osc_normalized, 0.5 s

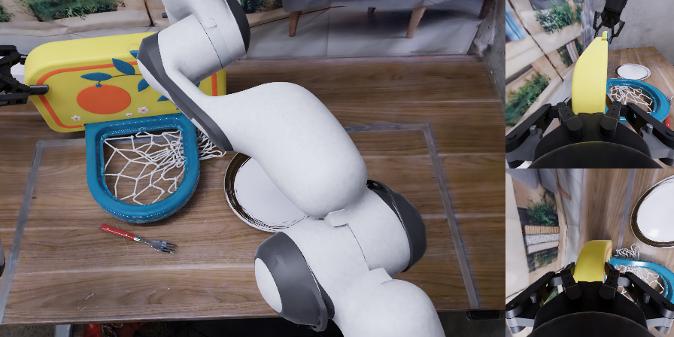R 811 45 304, 43 2 -90, -90 -8 -43, 62. L 774 397 265, 36 -81 -45, -93 -32 -17, 63. Camera 86 -37 1042, 49 -2 -87, -4 -100 0

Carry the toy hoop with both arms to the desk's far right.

[-0.003, 0.001, -0.004, -0.006, 0.000, -0.006, 0.44, -0.001, -0.002, -0.007, -0.001, -0.004, -0.002, 0.42]
